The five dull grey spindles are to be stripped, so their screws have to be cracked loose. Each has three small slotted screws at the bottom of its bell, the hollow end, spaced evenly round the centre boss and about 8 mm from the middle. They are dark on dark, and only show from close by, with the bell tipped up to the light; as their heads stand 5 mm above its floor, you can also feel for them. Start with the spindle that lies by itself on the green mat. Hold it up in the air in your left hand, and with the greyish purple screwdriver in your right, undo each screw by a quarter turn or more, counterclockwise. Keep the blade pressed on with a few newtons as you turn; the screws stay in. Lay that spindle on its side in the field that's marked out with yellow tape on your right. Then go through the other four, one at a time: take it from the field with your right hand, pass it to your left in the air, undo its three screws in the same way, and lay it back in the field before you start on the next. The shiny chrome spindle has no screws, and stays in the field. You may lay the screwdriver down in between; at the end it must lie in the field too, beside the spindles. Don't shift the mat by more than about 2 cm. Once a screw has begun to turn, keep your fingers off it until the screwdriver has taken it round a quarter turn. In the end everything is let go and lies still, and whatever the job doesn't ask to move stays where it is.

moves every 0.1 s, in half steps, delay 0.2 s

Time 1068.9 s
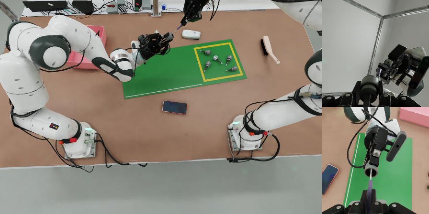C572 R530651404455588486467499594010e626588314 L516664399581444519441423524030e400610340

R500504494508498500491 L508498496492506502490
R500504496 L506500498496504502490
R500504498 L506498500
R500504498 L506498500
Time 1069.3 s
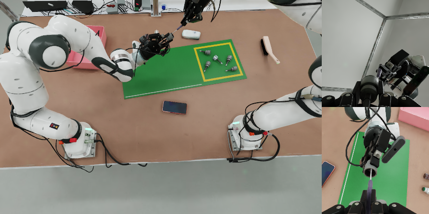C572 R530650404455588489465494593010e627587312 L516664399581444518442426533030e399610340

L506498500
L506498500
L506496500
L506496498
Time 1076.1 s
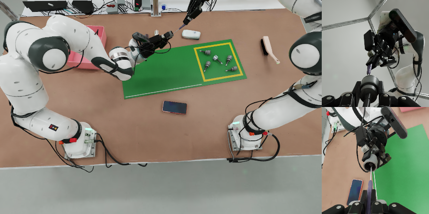C572 R533652407452580463492538592010e623592328 L516662400582445518455420460030e400608337

hold
hold
hold
hold
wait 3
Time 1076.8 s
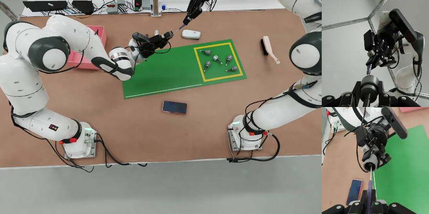C572 R533652407452580463492538592010e623592328 L516662400582445518455420460030e400608337

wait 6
R500500502
R500502502
R500502502
R500504502
R498504502
R498506502
R496506504
R496506502
R496506502
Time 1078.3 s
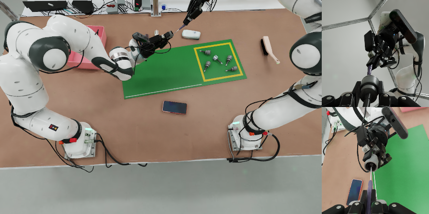C572 R533653406452580463492538592010e623592327 L516663400582445518455420460030e401609337

R494506502
R494504502
R496502502
R496502502
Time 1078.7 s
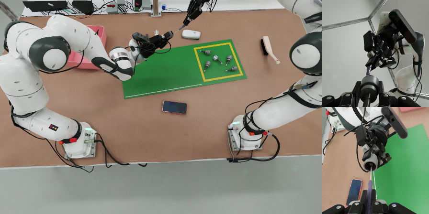C572 R533653406452580463492538592010e623592327 L516663400582446518455420460030e401609337

R496502502
R496502502
R496502502
R496502502
R496502502
R496502502
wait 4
R496502502
R496502502
hold
R496502502
R494502500
R494502500
R494502500
R494502500
R494502500
R494502500
R494502500
R494502500
R494502500
R494502500
R494502500
R494502500
R494502500506496502491 L500498498490508498490
R494502500512492504491 L500498500478516495490
R494500498516490505491 L500498500470522493490
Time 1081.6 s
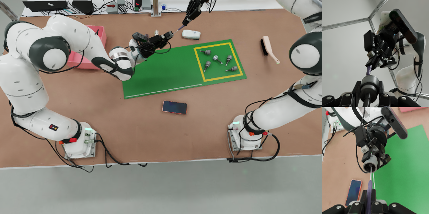C572 R532654407452580463492537592010e623592328 L516663400582446518456420461030e400609337

R494500496520490505491 L502498500466524493490
R498500494522488503491 L506498498464524491490
R500498490524488503491 L508498494462524490490
R504498488526488501491 L512498493462526490490
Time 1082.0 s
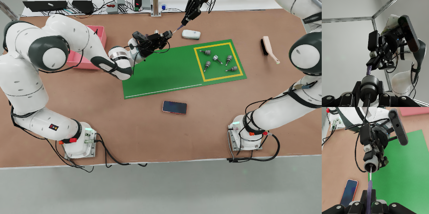C572 R531654408451580466486531594010e623592327 L514663402582446518450417477030e400609338

R504500488526488501491 L512500493462526492490
R504500488526490501491 L514500493464526493490
R506502488526490501491 L514502493464526493490
R506502488524488501491 L516502493462526492490
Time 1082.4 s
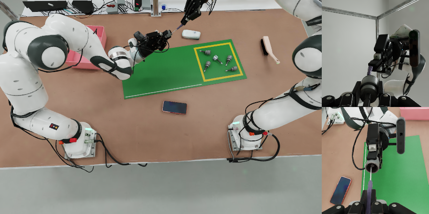C572 R530653408451582471478521595010e623591324 L514663402582445519445417499030e399609339

R508502488524488501491 L516502495462526492490
R508502490524488501491 L516502495462526492490
R508502490526488503491 L516502495462526492490
R508502490526490501491 L516502495464526493490
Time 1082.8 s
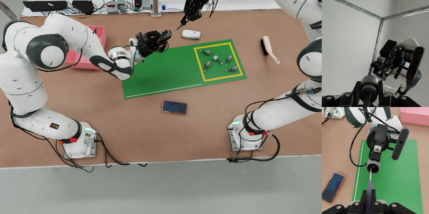C572 R530653407451584476471511595010e624590321 L514663402582446519442421521030e398609339

R508502490526490501491 L518502495464526493490
R508500490526490501491 L518502495464526491490
R510500490526488501491 L518502495462526490490
R510500490526488501491 L520502495462528490490
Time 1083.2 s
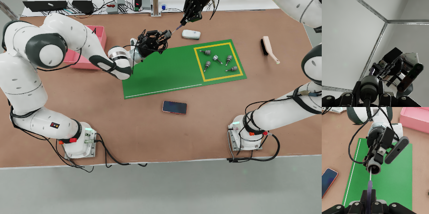C572 R529653407450584482465500594010e626588317 L513664402582446520443429542030e397609340

R510500490526488501491 L520502495462528492490
R510500492526490501491 L520502495464528493490
R510500492526490501491 L520502497464526493490
R512500493526490501491 L522502495464526493490
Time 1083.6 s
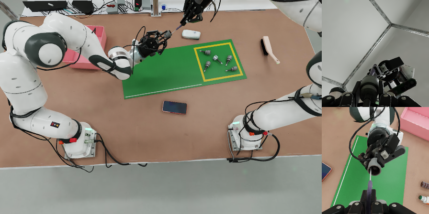C572 R529653406448585487459489590010e627587313 L513664402582446520447442562030e396610341

R512500491526488501491 L522502495462526490490
R512502491518492501491 L522500493474520493490
R512502493512496499491 L520500493484514495490
R510502492508500498491 L518498493494508498490
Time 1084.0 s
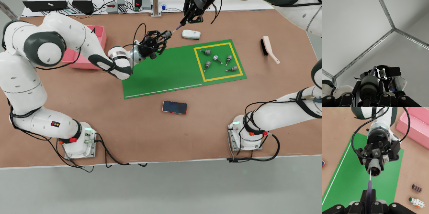C572 R529653406447585493453477585010e628587310 L514664403582446520453458578030e396610341

R510502494506500498491 L518498495496506500490
R508502494 L516498495
R510500494 L516498495
R508500494 L516496495
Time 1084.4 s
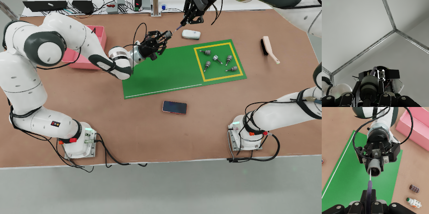C572 R530653406447585494453476585010e629587308 L514665403582446520455460580030e396610342

R508500494 L516496495
R516494497 L516496495
R526490499 L516496495
R532486499 L516496495
R538482502 L516498495
R540482502 L514500495
R540482502 L510504494
